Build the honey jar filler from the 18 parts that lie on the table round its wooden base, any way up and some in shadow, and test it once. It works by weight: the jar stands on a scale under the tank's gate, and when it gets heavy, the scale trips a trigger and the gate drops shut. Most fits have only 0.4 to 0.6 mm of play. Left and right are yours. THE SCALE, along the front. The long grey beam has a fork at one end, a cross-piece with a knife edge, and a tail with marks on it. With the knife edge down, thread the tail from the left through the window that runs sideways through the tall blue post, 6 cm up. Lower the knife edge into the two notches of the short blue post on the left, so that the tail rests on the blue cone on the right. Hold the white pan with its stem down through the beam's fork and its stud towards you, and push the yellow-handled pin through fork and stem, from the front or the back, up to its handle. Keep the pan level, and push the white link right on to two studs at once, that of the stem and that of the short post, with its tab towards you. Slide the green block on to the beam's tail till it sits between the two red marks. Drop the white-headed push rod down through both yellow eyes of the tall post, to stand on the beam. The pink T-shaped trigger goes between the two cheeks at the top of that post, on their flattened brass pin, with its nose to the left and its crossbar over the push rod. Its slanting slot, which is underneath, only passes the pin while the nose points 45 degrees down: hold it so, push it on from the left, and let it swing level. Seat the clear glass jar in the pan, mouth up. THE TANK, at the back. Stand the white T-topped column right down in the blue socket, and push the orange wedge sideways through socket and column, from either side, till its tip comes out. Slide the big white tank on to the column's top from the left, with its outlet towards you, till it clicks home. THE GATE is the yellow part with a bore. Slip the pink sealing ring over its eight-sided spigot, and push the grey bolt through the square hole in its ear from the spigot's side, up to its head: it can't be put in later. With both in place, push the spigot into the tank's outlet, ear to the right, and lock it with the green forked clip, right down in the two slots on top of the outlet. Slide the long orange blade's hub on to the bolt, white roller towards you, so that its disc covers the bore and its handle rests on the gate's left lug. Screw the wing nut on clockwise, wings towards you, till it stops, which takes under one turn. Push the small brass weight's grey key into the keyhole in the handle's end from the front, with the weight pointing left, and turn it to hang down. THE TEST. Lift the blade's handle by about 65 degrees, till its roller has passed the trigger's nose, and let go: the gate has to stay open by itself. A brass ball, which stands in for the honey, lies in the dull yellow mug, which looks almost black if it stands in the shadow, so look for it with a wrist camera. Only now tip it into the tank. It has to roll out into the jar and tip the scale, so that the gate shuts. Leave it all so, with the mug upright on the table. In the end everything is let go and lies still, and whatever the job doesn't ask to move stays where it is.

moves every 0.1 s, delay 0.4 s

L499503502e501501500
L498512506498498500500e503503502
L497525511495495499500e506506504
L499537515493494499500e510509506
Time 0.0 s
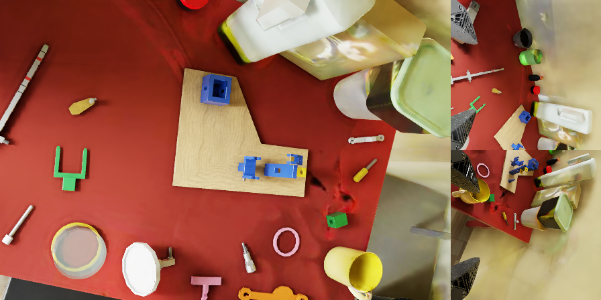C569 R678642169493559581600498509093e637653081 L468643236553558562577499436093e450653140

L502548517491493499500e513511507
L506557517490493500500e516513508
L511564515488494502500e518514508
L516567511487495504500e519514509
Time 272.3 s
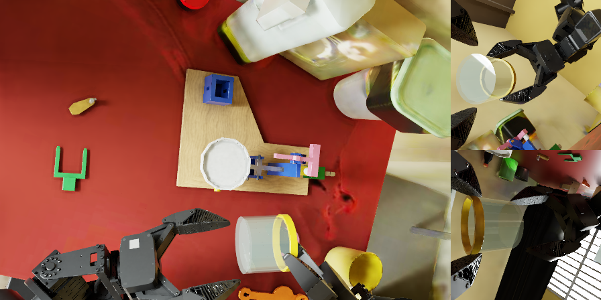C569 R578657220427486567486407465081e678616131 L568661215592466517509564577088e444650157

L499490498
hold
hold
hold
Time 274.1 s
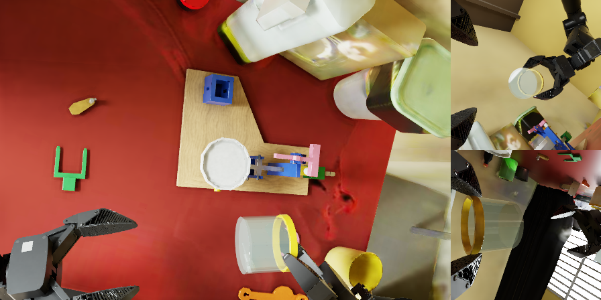C569 R578657220427486567486407465081e678615131 L535659217593466517510564576088e437640141

R497501502500499499490e500499503
R489502507499498496490e498497512
R477502513498496493490e496495524
R466502517497494490490e493490535
R459504518497492485490e490484544
R458507518498492480490e486475549
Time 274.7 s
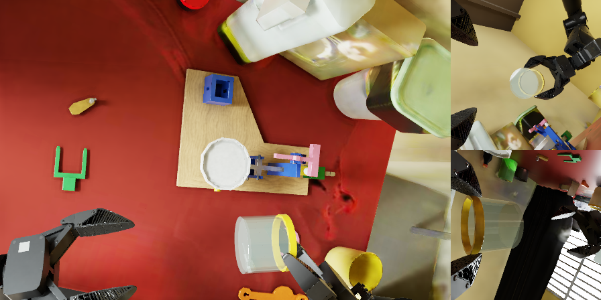C569 R577658221426489566484407466081e677614134 L534659217592466517510564576088e437640141

R462510517499492476490e482466551
R469514515499492472490e477458550
R481516515501494469490e473450546
R495516517503496467490e469445540
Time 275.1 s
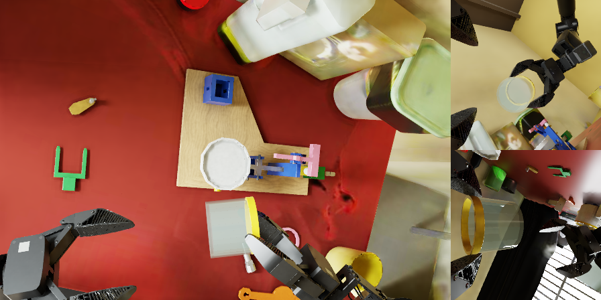C569 R563662229420509560467411470081e674608148 L534659217592466517510564576088e437640141

R510516519504498465490e466444532
R522511521506500466490e466445523
R529504522507502469490e467450516
R530500520507503474490e471458510
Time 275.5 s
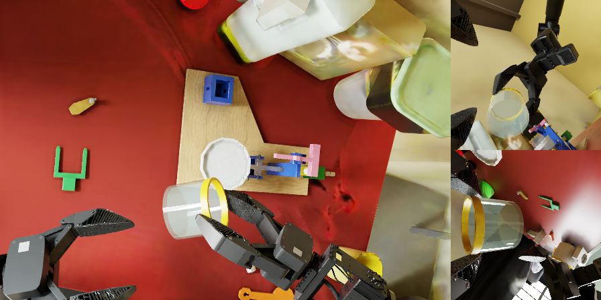C569 R555670235427543554435432467081e664591166 L534659217592466517510564576088e437640141

R526496517506502480490e477469505
R517497511504501488490e486481502
R507498506502501495490e493492501
R502499502
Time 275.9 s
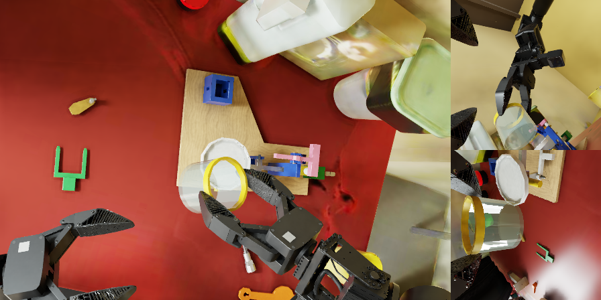C569 R567674243456567560410472465081e652572174 L534659217592466517510564576088e437640141

hold
hold
hold
hold
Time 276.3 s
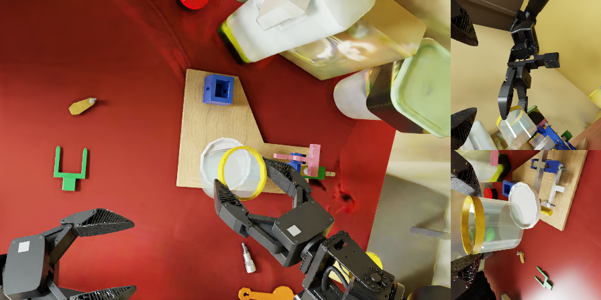C569 R570673245461568562408479466081e648567175 L534659217592466517510564576088e437640141

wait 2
R504507504502499494490e492499505
R512517509505498484490e477497514
R514519510506497482490e473497516
R507510505503498490490e485499508
R503502502501500497490
hold
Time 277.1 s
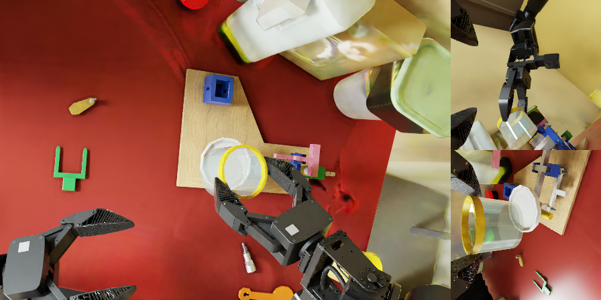C569 R573677247470570565407493464081e644566177 L534659217592466517510564576088e437640141

hold
hold
hold
hold
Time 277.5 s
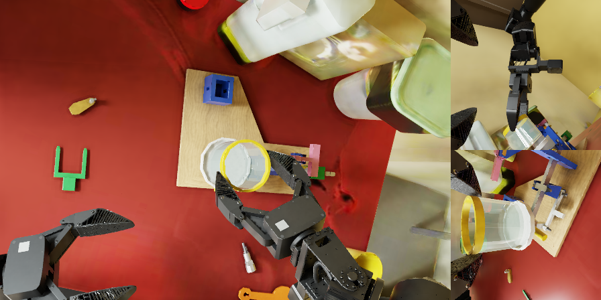C569 R575679248474571566407500463081e640566179 L534659217592466517510564576088e437640141

R499501500
hold
R499503500500501500490
R500503501501502500490e511514500
R499503500e513515499
R498502500
R498501501500501501490
R499501501
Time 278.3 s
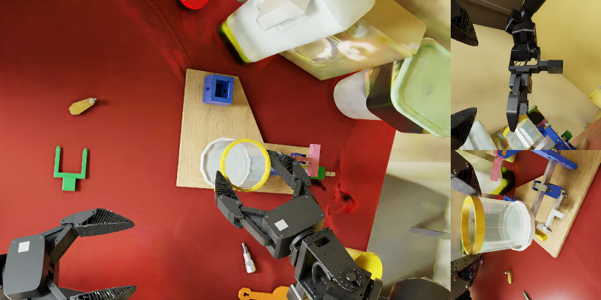C569 R575680248475570566407501464081e641567180 L534659217592466517510564576088e437640141

R498501502501502500490e506510500
R498501501e508511500
R498501500
R499501501
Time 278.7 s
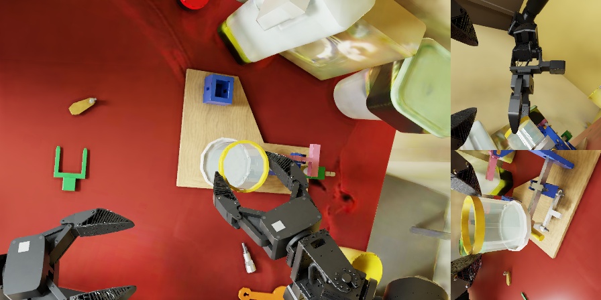C569 R575681248476570567406501466081e644571180 L534659217592466517510564576088e437640141

R499501501
hold
R499501501e506508499
R499502501e507509499
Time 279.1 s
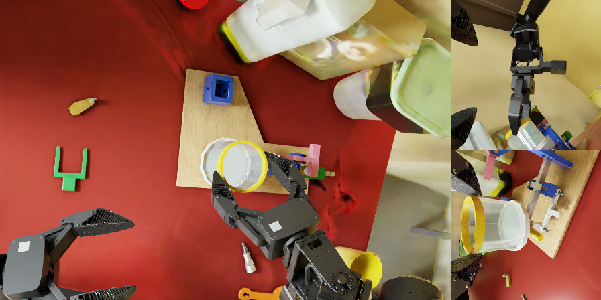C569 R575681248476570567406501466081e645574180 L534659217592466517510564576088e437640141

R499502501
R499502500
R500502501
R500502501
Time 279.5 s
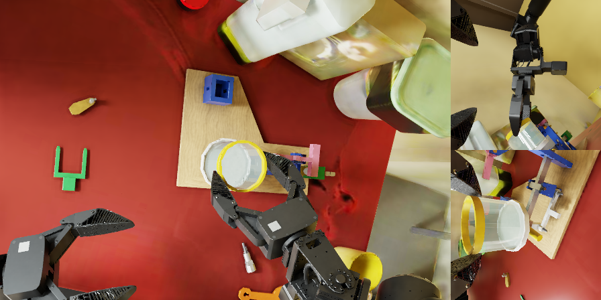C569 R575682248476570568406501466081e646575180 L534659217592466517510564576088e437640141

R499502500
R499502500e505507499
Re505506499
hold
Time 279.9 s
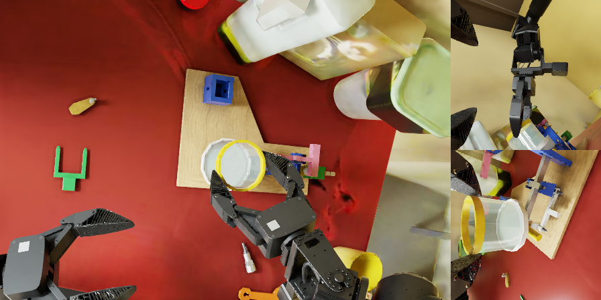C569 R575683248476570568406501466081e647577180 L534659217592466517510564576088e437640141

hold
hold
R500501500499500500514
R500501500499500500512
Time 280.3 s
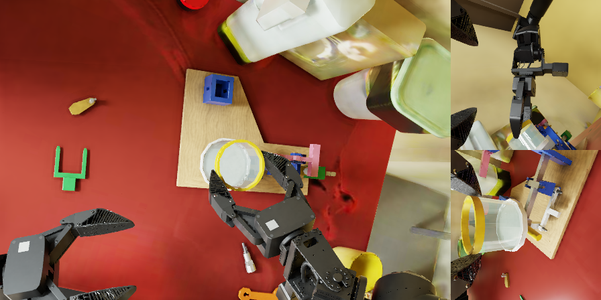C569 R574683248476570568406501466081e647578180 L534659217592466517510564576088e437640141

R500500500500500500511
R500499500500500500506
hold
hold
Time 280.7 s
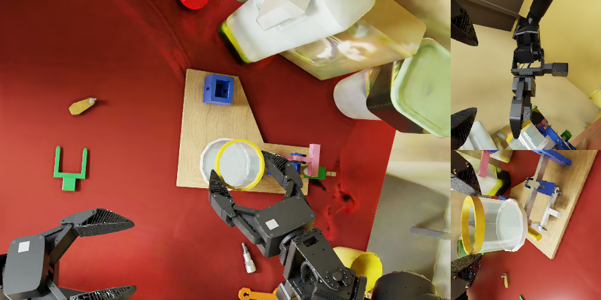C569 R574683248476570567406501466088e647578180 L534659217592466517510564576088e437640141

hold
hold
R501495495
R503490491
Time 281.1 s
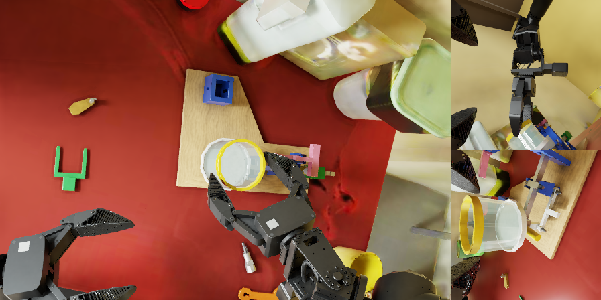C569 R574683248477570567406501467092e648578179 L534659217592466517510564576088e437640141

R506473485
R508458481
R504468490
R501487498
hold
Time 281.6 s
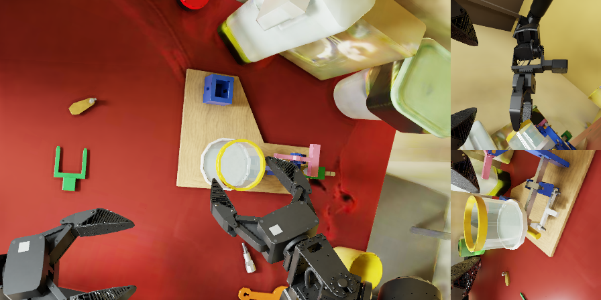C569 R576677243477571567406500467092e650574176 L534659217592466517510564576088e437640141

hold
hold
hold
L501502502500499501500e499500501
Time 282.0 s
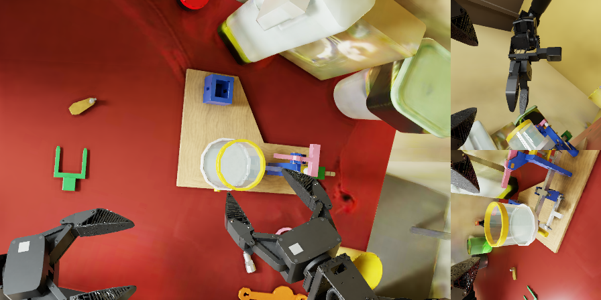C569 R577671242476570567406500466092e653569172 L534659217592466517509564576088e437640141

L501506510498498504500e498499505
L501512522496497507500e496498512
L501516533495496510500e495497519
L500522541493494513500e493495523
L497526547492492515500e492492526
L493528551492491517500e492490529
L489530553492491519500e492488531
